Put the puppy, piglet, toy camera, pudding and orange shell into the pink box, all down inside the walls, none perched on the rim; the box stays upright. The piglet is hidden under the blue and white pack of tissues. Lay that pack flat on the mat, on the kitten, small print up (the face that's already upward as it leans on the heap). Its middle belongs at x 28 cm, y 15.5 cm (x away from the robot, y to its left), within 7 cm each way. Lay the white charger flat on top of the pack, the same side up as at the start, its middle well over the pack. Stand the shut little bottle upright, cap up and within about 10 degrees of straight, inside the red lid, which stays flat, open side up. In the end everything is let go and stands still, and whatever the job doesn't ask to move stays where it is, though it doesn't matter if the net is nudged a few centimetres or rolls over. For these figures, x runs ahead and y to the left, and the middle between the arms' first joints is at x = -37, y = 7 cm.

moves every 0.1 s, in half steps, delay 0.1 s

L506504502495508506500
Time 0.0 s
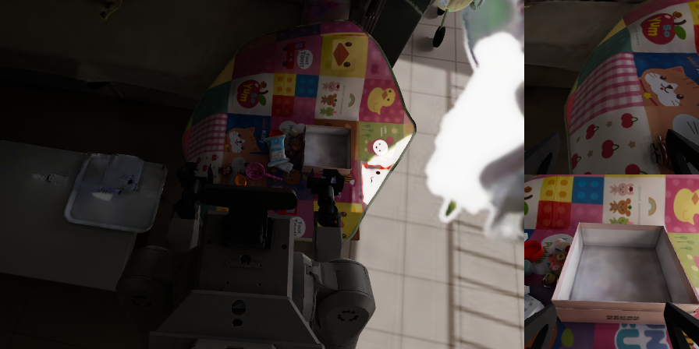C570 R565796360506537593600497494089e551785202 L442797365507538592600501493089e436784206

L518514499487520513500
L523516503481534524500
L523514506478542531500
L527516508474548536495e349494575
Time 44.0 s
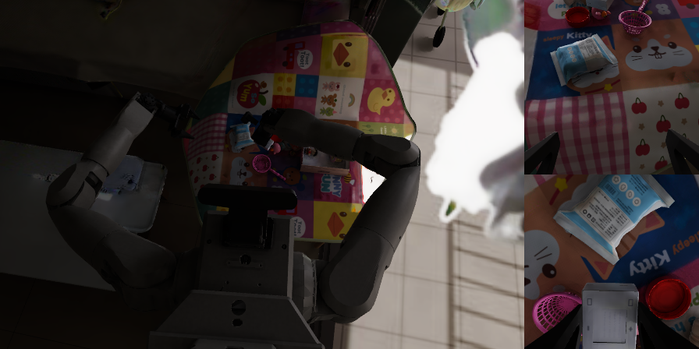C570 R498803397477596514553500585044e599718336 L437793402575564487483500402089e364733308

R349512595e330518557
R381530574e361530538
R413550549e391542519
R446554521e432542502
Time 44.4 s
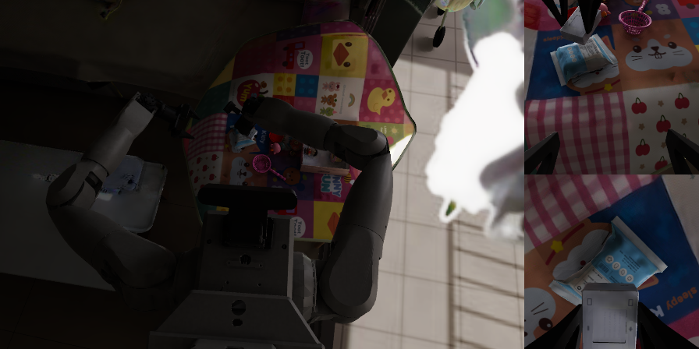C570 R481805411477596514552500585044e580720343 L437793402575564487483500402089e364733308

R477548494
R496528489497500500516
R508510503501502498516
R505500507503502500515
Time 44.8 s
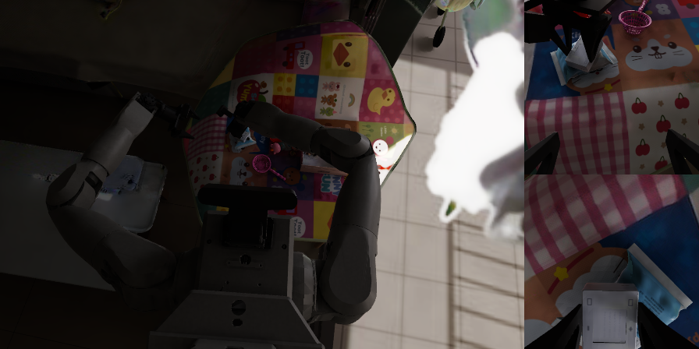C570 R475813410476596513551501586050e572726343 L437793402575564487483500402089e364733308

hold
hold
hold
hold
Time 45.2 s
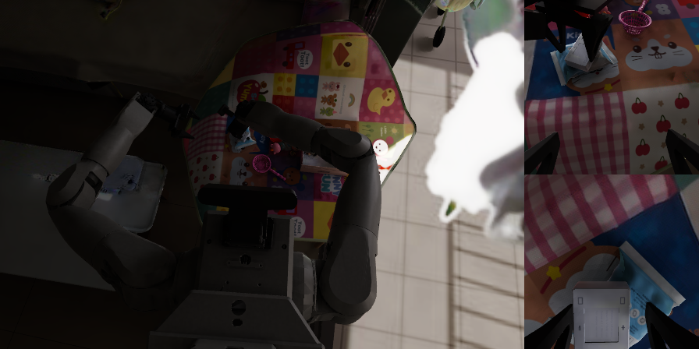C570 R476813411477596514552500585058e572725343 L437793402575564487483500402089e364733308

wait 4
R508472496
R518444494
R533450488499476494500
R545462497501456488500
R560476499507446485505
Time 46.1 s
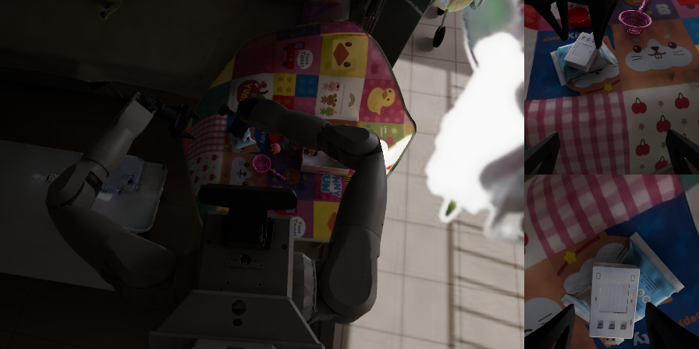C570 R479807407476597510543501590058e577719344 L437793402575564487483500402089e364733308

R560480491506444487505e537468498
R562492483503444487506e545496487
R572514473501446486500
R576524465498444486505
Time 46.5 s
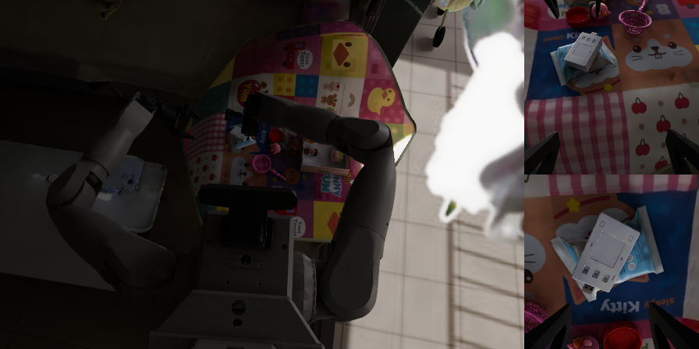C570 R490803407482598507505494600064e583711345 L437793402575564487483500402089e364733308

R573520468498446486500e546510480
R569512478503448487500
R565512475501446488500
R566514468498446486505e542510479
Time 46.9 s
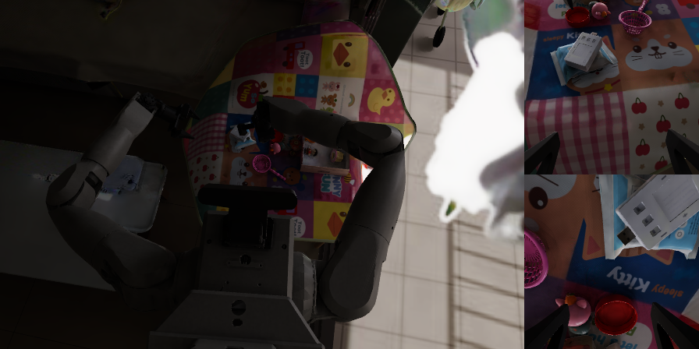C570 R504807401491600502465495594068e591712342 L437793402575564487483500402089e364733308

R567512476500448487505e541514477
R556514478499460492500
R543512478499468492500
R524508486499482494500e517514488
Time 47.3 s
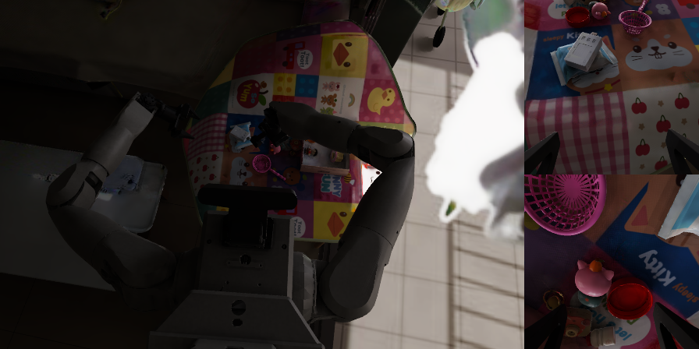C570 R515809397498600500436499577072e597712339 L437793402575564487483500402089e364733308

R505498497e509518492
R496496502
R502506494
R502508494
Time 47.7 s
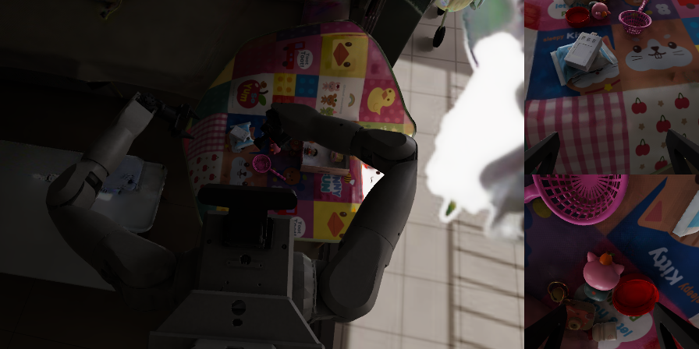C570 R517808397499600501432499574072e599714337 L437793402575564487483500402089e364733308

R499506494
R501504496
hold
hold
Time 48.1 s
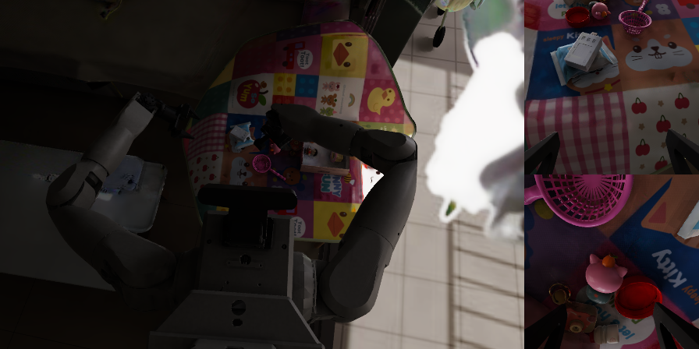C570 R517809396500600500432499574072e599715337 L437793402575564487483500402089e364733308

hold
R499522494500488500500
R499544489500476500500
R500562487500480500500e495562481
R499568489498490499500e493580474
R497562490e493578474
